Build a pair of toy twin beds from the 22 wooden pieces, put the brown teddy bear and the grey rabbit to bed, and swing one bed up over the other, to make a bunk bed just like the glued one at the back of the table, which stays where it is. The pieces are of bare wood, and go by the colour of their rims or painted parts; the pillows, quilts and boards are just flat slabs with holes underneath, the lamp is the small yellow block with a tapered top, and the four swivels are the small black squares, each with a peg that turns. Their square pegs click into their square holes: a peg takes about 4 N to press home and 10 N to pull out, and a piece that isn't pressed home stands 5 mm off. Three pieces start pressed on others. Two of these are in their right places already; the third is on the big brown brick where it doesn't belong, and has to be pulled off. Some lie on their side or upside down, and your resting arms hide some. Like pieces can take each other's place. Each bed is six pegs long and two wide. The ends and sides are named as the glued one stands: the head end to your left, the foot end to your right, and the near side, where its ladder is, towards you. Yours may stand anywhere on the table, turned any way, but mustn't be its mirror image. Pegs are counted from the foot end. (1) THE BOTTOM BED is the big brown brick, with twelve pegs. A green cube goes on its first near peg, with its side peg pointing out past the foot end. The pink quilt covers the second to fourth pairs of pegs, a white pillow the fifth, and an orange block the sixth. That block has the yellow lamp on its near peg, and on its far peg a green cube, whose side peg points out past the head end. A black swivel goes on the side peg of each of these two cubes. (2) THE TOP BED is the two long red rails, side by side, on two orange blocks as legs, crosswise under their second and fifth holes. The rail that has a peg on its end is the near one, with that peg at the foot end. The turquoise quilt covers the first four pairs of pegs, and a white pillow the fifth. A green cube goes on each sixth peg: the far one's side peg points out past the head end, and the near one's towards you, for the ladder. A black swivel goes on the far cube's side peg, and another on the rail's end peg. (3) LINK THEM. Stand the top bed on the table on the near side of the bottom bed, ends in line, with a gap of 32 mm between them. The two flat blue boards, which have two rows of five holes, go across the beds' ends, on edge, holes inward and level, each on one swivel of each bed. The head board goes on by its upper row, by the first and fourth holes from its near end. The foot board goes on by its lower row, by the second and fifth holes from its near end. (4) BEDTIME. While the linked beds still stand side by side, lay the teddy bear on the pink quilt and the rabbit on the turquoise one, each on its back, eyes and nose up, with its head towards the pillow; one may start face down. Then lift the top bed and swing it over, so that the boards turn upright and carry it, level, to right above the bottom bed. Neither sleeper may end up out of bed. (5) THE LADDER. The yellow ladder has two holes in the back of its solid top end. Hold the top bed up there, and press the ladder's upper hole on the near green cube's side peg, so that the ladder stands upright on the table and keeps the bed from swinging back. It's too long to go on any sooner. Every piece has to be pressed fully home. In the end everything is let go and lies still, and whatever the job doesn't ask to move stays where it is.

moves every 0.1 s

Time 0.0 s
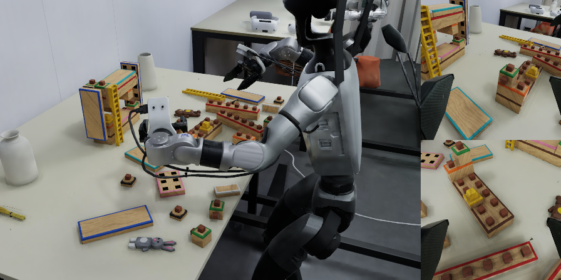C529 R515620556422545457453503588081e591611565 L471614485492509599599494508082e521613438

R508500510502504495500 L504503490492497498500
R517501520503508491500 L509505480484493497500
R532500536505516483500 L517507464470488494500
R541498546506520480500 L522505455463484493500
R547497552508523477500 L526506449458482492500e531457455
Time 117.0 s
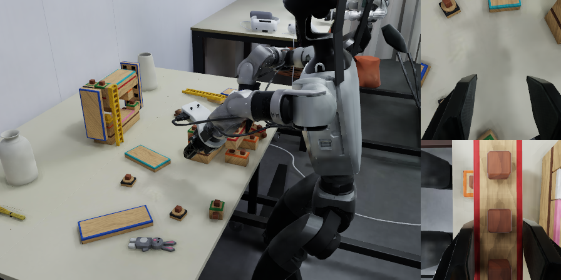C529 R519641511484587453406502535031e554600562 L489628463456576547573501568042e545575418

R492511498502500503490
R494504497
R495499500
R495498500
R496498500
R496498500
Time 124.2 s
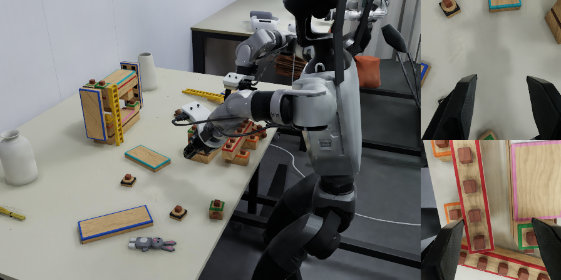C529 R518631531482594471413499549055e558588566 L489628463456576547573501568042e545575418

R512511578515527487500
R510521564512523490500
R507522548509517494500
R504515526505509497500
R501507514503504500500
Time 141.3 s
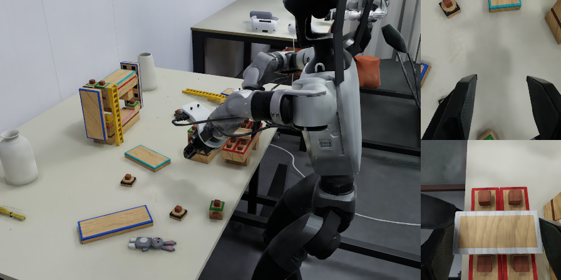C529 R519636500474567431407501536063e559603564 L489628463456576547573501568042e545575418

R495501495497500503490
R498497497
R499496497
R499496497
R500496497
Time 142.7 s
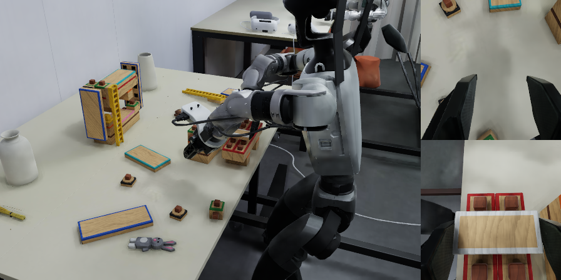C529 R517636499472565429407499536063e559604563 L489628463456576547573501568042e545575418

R499504499
R499505500501499500490
R499504501
R499503501
hold
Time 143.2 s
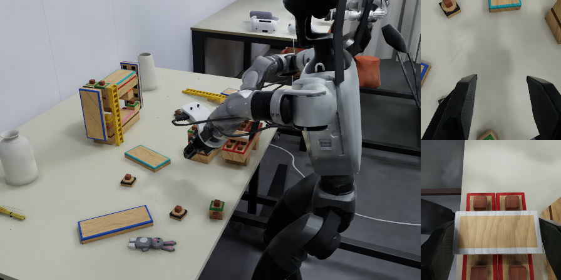C529 R517637499472565429407499536063e559605563 L489628463456576547573501568042e545575418

hold
hold
hold
hold
hold
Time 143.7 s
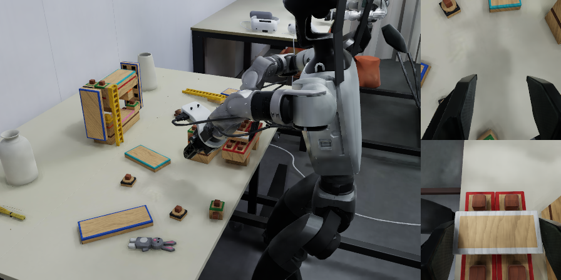C529 R517637499472565430407499536063e559605563 L489628462456576547573501568042e545575418

hold
R500501500
R500502500
R500503500
R500504500
R501504500
R501504500
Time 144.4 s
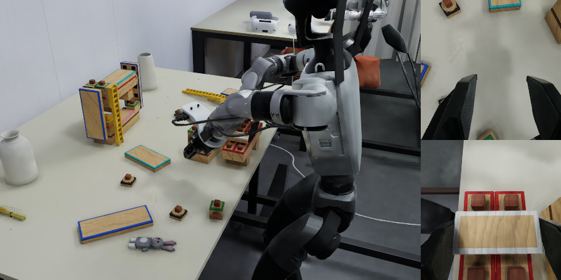C529 R517638499472565429406498535063e559605563 L489628462456576547573501568042e545575418

R501504500
R501504501
R502504501
R502504501
R502504501
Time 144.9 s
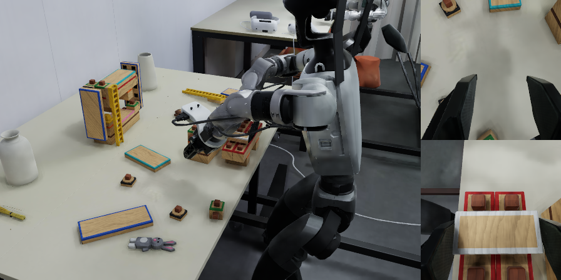C529 R517638498472564429406498535063e559606563 L489628462456576547573501568042e545575418

R502504501
R502504501
R502504501
R502504501
R502504501
R502504501
R502504501
R502504501
R500503501
R499503501
R499504500
R499500499
R501500500
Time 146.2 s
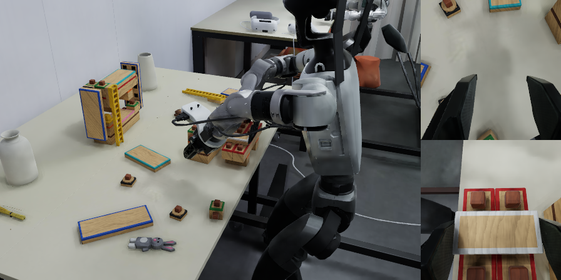C529 R517639498473565429406499535063e559606563 L489628462456576547573501568042e545575418

R502500500
R502500502
R501500503
R499500503
R498501502
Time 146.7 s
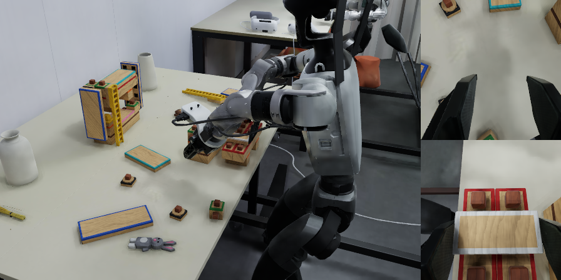C529 R517639499473565429406499535063e559606563 L489628462456576547573501568042e545575418

R499501501
hold
R500500500
R500499499
hold
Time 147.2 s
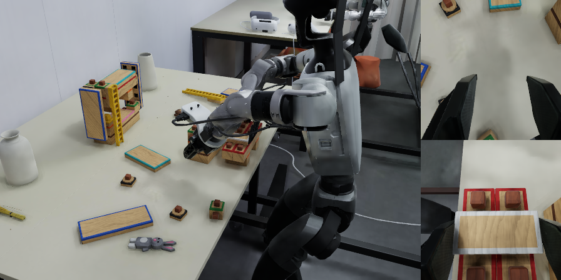C529 R517639498473565429406499535063e559606563 L489628462456576547573501568042e545575418

hold
hold
hold
R502508503502501498490
R504517506503501496490
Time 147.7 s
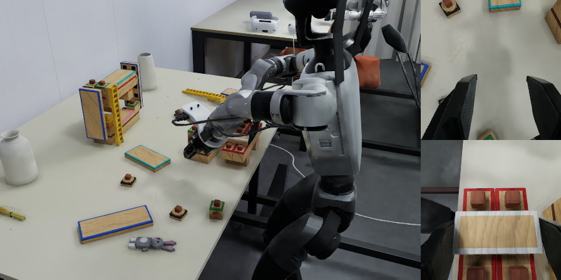C529 R517639498473565429406499535063e559606563 L489628462456576547573501568042e545575418

R505520508504502494490
R507523510506502493490
R507518509505502494490
R507516509505502494490
R507516509505502494490
R507516508505502494490
R503507503502500498490
R499498498499499502490
R500499498499499501514
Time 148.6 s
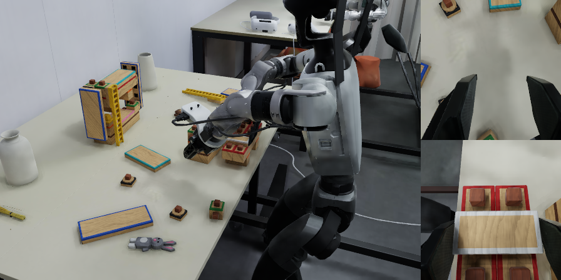C529 R517640498473566429406499535063e559606563 L489628462456576547573501568042e545575418

R500501499500500500511
R500501500500500500509
hold
hold
hold
R500491503
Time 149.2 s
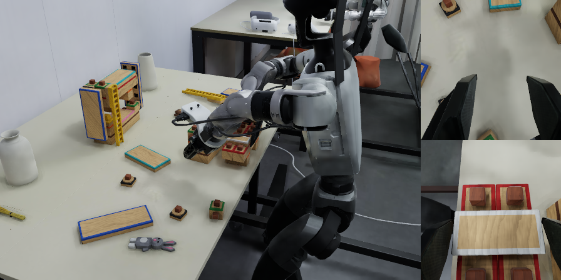C529 R517641499473566430406499535072e559606563 L489628462456576547573501568042e545575418

R502483506
R503477507
R505475506
R504483503
R504492500
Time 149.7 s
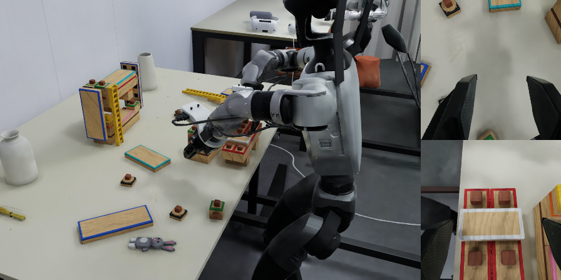C529 R517633502472566430407497536072e560602565 L489628462456576547573501568042e545575418

R502497499
R501498499
hold
hold
hold
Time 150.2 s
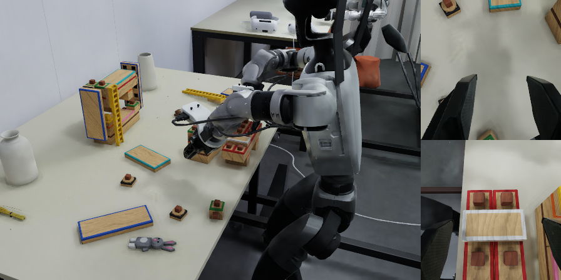C529 R518633501472566430406498535072e560602565 L489628462456576547573501568042e545575418

hold
hold
hold
L491505510501499501500
L483510521502498502500
L468518538504496503500
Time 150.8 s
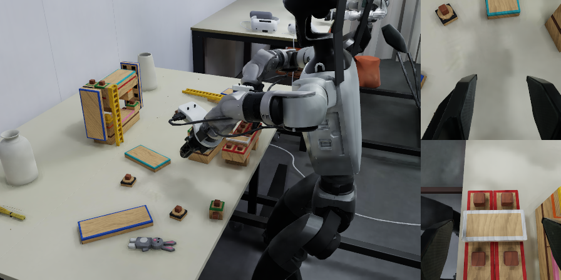C529 R518632501472566430406498535072e560602565 L485630468455575547573501568042e538577420

L457523546505493504500
L450525553506492505540
L447524553506491505540
L444521550505490506526
L443520549505489507506
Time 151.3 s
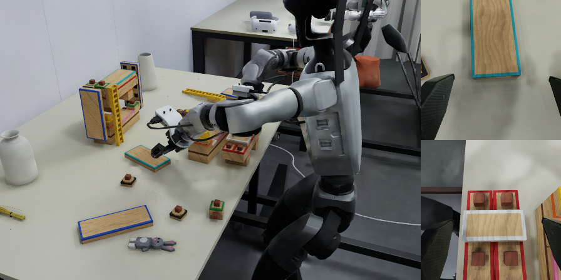C529 R518632501472566430406498535072e560602565 L466644494448570549569499573081e516588437

L453515541505492506500
L458508527504492506500
L473498511503494505500
L485495503501497504500
L493492500501499503500
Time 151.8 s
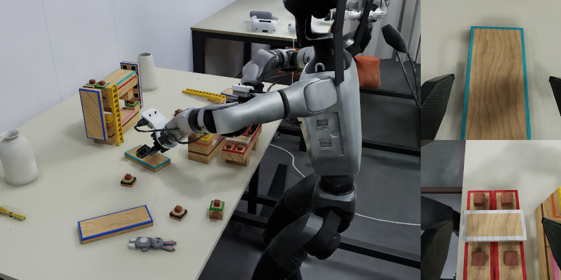C529 R518632501472566430406498535072e560602565 L454649503442566547562499578081e510596450

L495493501
L497493503
L497493503
L497494502
L498495502
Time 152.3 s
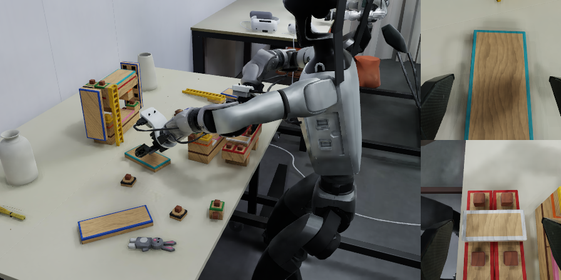C529 R518632501472566430406498535072e560602565 L454648503441565547562500578081e510596450

L498496502
L499497501
hold
hold
hold
R502491509500504499500 L498506502
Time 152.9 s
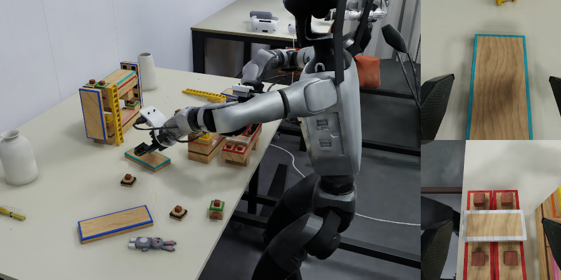C529 R518632502472566430407499536072e561600565 L453648503440565547562500578081e510596451

R504481518501508499500 L496512503
R510469537501517498500 L494520504
R513462549501523497500 L494526502
R517466558502527496500 L495523501
R517469555500526497500 L494517497
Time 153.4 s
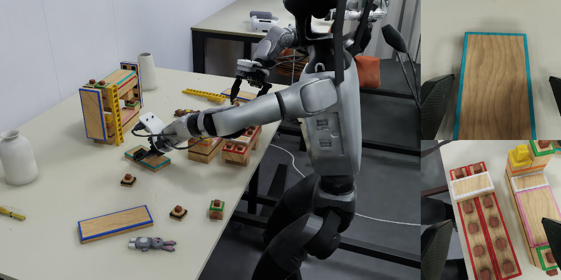C529 R523620523455571445423500563072e577586570 L451654507440564549563499578081e510601457

R514477551500525498500 L497512497
R510480543499521500500 L499510496e503510502
R507484543499521501500 L500508496e503509499
R505487549499524503500e526470470 L501505498
R510500555497527501500 L501503499499500499460
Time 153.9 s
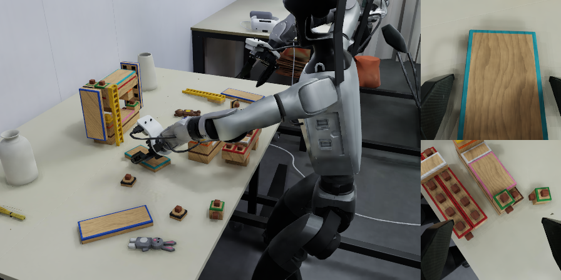C529 R527612545439571466448497586072e597563559 L450656506439563548562500578075e511604458

R519517566498531494500 L503505499499500499460
R525534573500534490500 L503506499499500499460
R526540574500534490500 L503505499499500499460
R524541562500529491500 L503505499499500499460
R518534548501522494500 L503505499499501499460
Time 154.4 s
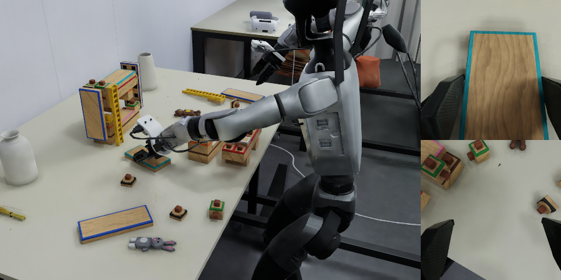C529 R535623571436576492488501599072e602567559 L450656506439563548562501579063e511604458

R510520527502511497500 L503505499
R507510515502506498500 L503505499
R505504508502502499500 L503497498
R504504506 L503490497
R504503506 L510471492499506498490
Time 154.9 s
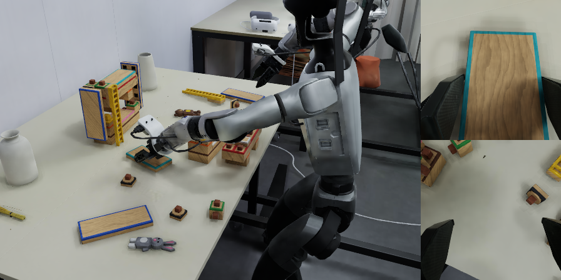C529 R536626575436576496494500600072e602568560 L451655505441565548564501577063e511602454

R504503506501502498500 L514451485500511499490
R503502504 L531436487502521501490
R502502502 L546432491503528501490
L566439504503536500490
L574446510502539501490
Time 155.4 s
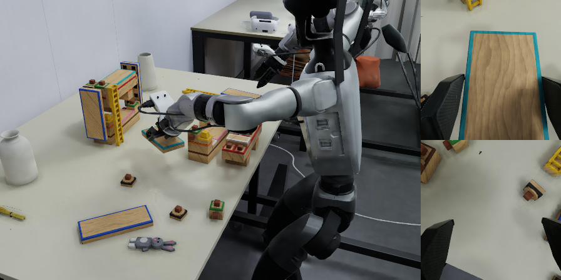C529 R537626576437577497495500600072e602568560 L468631497460566564585500553063e516586436

L579459517502539501490
L583469525502540501490
L582483532502538501490
L579491535502535502490
L576503541502532502490
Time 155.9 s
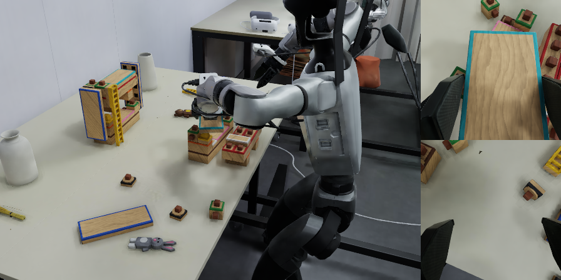C529 R537626576437577497496500600072e602568560 L504624508503566575600497498063e519582433

Re503505501 L573509543502529503490
Re503505501 L563518544503524503490
L553525541502519502490
R503504500 L531523529502510502490
L514518518502504502490
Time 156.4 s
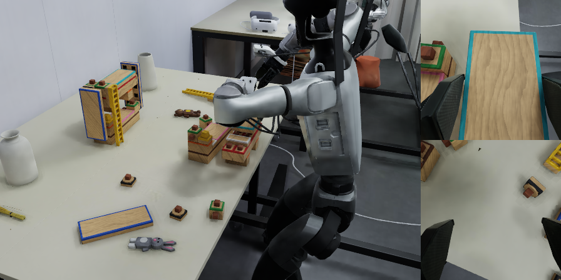C529 R537627576437578498496500600072e602569560 L530635525527566570594498466063e510589448

R498497500 L498508508502499502490
R499498500 L499501506
L497496503
L499496503
L499496502
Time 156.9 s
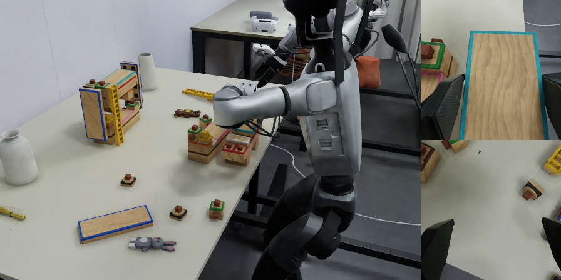C529 R537626576437578498496499600072e602569560 L530637526526566571594499466063e510590450

L499496503
L499496502
L499497502
L499497502
L500498501
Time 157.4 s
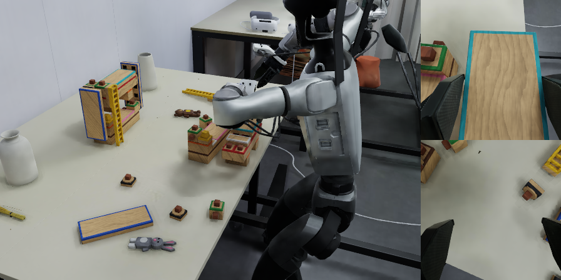C529 R537626576437577498496499600072e602569560 L529636526526565572594499466063e510590450

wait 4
L499500499
L498501498501500500490
L497501497
L497502496502500500490
L500503496
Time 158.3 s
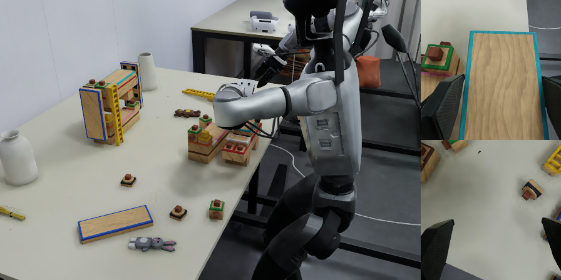C529 R537626576437577498496499600072e602569560 L528635526524563574594502467063e510591448

L501503497
L502503498
L501503498
L501503498
L500503498
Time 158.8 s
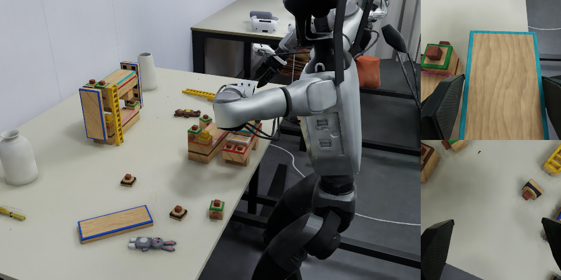C529 R537626576437577498496499600072e602569560 L528636525525563574594502467063e510591448

L500502499
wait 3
L500501500
L501503499
L501504499
L501503500
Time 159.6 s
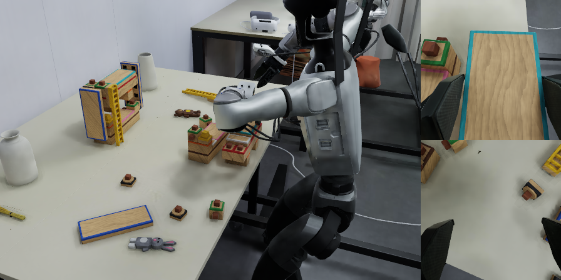C529 R537626576437577498496499600072e602569560 L528637525525563573594501467063e510591447

L501503500
L501504500
L501503500
L501502500
hold
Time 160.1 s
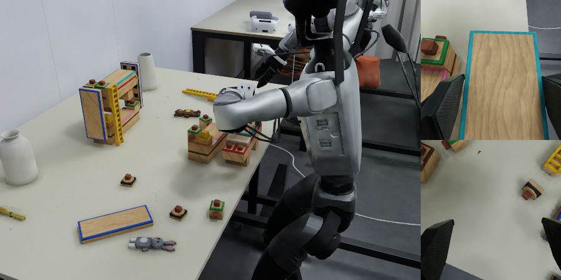C529 R537626576437577498496499600072e602569560 L528638525525563573594501467063e510592447

hold
R497501489498491497500 L501501500499501500514
R494501478497483494500 L501501500499501500512
R489502460496468489500 L500501500499500500509
R488503448495458486500
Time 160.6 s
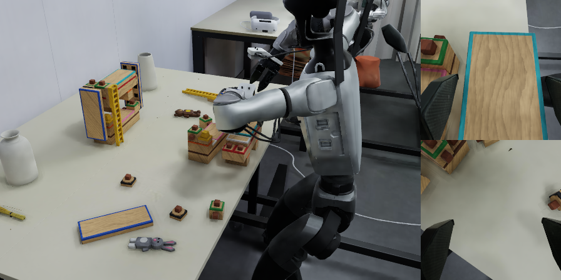C529 R534628566447582478470506595072e596571564 L529638525525563573594501467074e510592447

R490503444499453484460 L498493498
R492503446502453484460 L498485495501500500500
R493503446507453485460 L493475485500496500500
R493504448511454486460 L489469478500492499500
R492506445516454488472 L476473459497481499500
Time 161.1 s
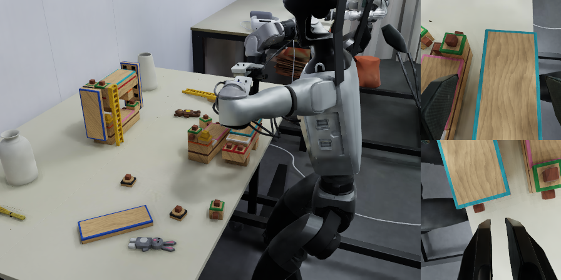C529 R528629538494591459415517550005e571579569 L523630518518564574597502475074e515585440

R491508443519455490490 L469479446495473497500
R493510454518465493500 L465486437494468496500
R493509465515475497500e450502465 L464490436495467496500
R495505484508488499500e476503480 L463496434495466496500
R496501494504495501500 L460500432494465496500
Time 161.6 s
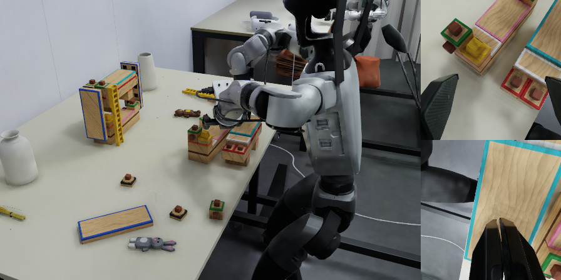C529 R526633519516597480402519511000e546581557 L505624489481570569597501526074e535577421

R497498502 L459505432494464496500
R498498500 L457509430493463496500
R498498499 L465511441495469496500
R498498499 L471511452496475497500
R499498499 L484508472498485497500
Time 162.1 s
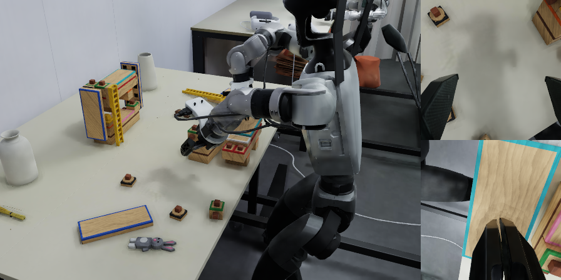C529 R525633519515597481402518512000e546581557 L490627465457576549577501564074e545575418

L492504485499492498500
L498503493499497498500
L500503496
L500503496
L500502497
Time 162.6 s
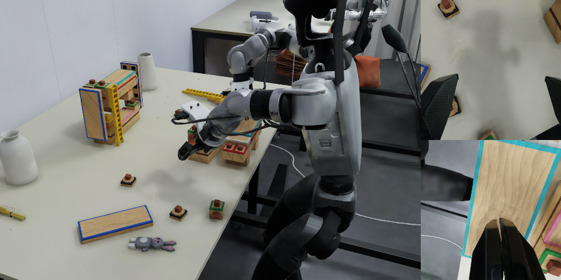C529 R525633519515597481402517511000e546580557 L489628463456577547574501567074e545575418

L500501498
hold
hold
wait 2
R500502500
R499504500
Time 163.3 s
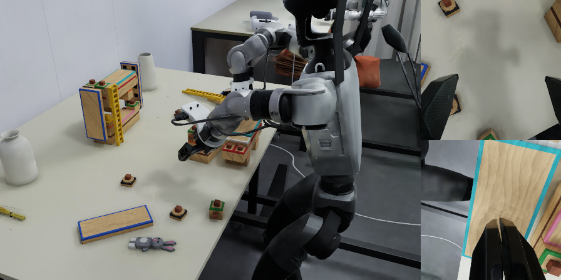C529 R525633519515597481402517511000e546581557 L489628463457577546574501568074e545575418

R499506500
R499507500
R503514503500501497500
R507521505502502495500
R509522507503502494500
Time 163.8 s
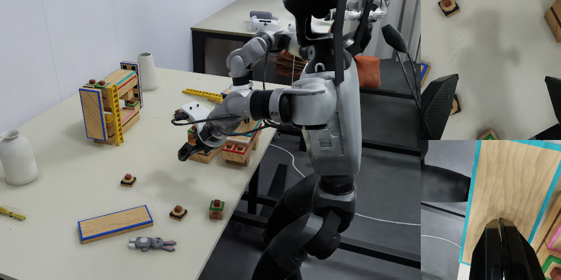C529 R526635519516597480402519511000e546582557 L489628463457577546574501568074e545575418

R512524508504502493500
R511522507503502494500
R511521506503502495500
R511520506503502495500
R510519506503502495500
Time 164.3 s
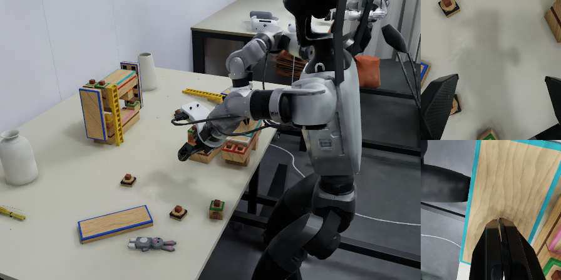C529 R526637519517597481402519511000e546583557 L489628462457577546574501568074e545575418

R510517507503502495500
R510516507502502495500
R506508504501501497500
R501499501500500500500
R500496499500500500500
